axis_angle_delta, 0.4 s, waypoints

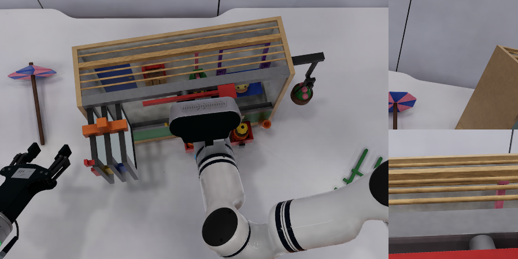R 463 -5 136, 85 12 -51, 14 -99 0, 23. L 330 238 190, 81 -31 -50, -16 -93 33, 53. Camera 156 4 868, 30 0 -96, -1 -100 0

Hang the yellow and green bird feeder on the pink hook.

right position: -0.1 0.1 -0.9; rotation: 0.21 0.62 0.75 1.0; gripper: 1.2
left position: 0.0 0.0 0.0; rotation: -0.02 0.70 -0.71 0.7; gripper: 5.4
